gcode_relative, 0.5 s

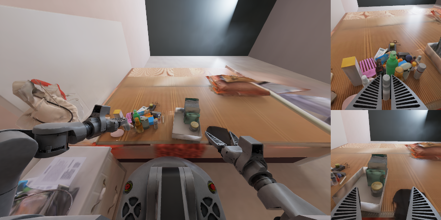R 336 -257 216, 93 0 -37, 0 -100 1, 119. L 449 293 202, 77 -17 -62, -21 -98 0, 18. Base. Camera 46 27 643, 75 0 -66, 0 -100 0

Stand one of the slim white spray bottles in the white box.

T1 G91 G1 X0.0 Y0.0 Z0.0 A0.0 B0.0 C0.0 S118.8
T2 G91 G1 X-29.6 Y-62.5 Z2.5 A-0.4 B0.2 C-4.6 S12.1
